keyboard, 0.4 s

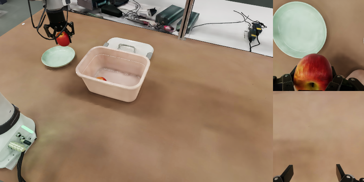R 697 244 505, 2 100 5, 94 0 -35, 87. L -383 571 796, 1 99 -15, 97 3 26, 67. Camera 728, 1 78 63, 100 -1 0

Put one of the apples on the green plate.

L> a61 f54 w44 k1 q6 x39
